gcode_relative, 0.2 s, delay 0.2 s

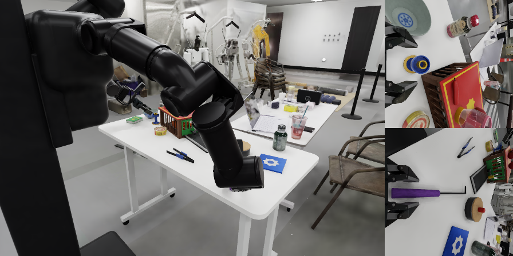R 323 -433 24, 55 53 -65, 70 -71 0, 43. L 530 375 86, 66 -39 -64, -51 -86 0, 70. Camera -326 -869 542, 66 66 -36, 70 -71 0

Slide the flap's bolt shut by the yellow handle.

T1 G91 G1 X-5.3 Y-4.7 Z6.3 A0.0 B0.0 C0.0 S44.0
T2 G91 G1 X0.0 Y0.0 Z0.0 A0.0 B0.0 C0.0 S70.1
